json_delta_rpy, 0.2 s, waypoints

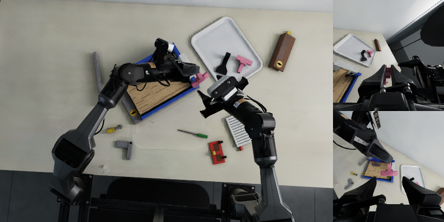R 355 -144 303, 55 52 -65, 68 -73 -1, 71. L 408 -90 300, 25 -88 -40, -48 -47 74, 16. Camera 127 -26 1315, 14 1 -99, 7 -100 0

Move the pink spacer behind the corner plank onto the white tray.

{"right": {"position": {"x": 2.9, "y": 2.0, "z": 0.0}, "rotation": {"roll": 0.5, "pitch": 0.0, "yaw": 0.3}, "grip": 0.72}, "left": {"position": {"x": 0.2, "y": -0.2, "z": -0.1}, "grip": 0.00}}
